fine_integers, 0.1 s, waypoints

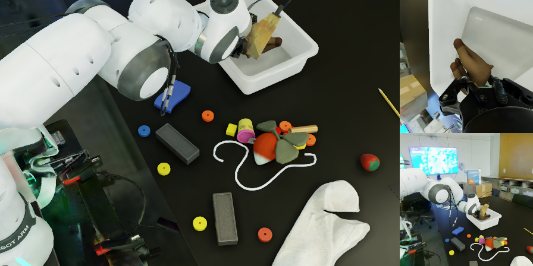R 773 381 58, 43 31 -85, -76 -38 -52, 52. Camera 160 -499 1048, 27 52 -81, 89 -46 0
77313,38054,5757,-22405,13501,-2954,5203

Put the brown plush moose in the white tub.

79041,38353,4735,-22250,13285,-3001,1227
